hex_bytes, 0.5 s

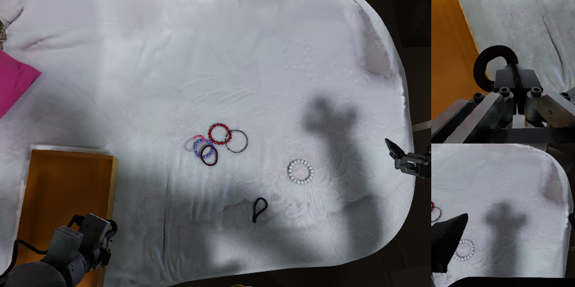R 378 806 313, -25 57 78, 95 1 30, 98. L -232 997 146, 21 86 46, 91 -1 -41, 4. Camera 1104, 0 94 34, 100 0 0

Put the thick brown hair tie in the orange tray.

8008008008008008000005FB59572C82E8317F0FFF
